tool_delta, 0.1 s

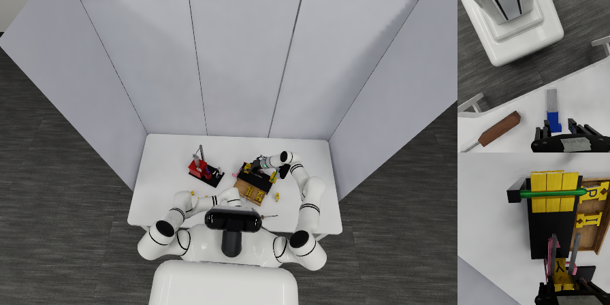R 121 1310 631, -47 84 26, -50 0 -87, 36. L 37 1398 403, 5 99 12, -91 0 41, 37. Camera 1458, 0 88 48, 100 0 0

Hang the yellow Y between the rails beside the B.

R500501500500500500491 L500500500500500500501
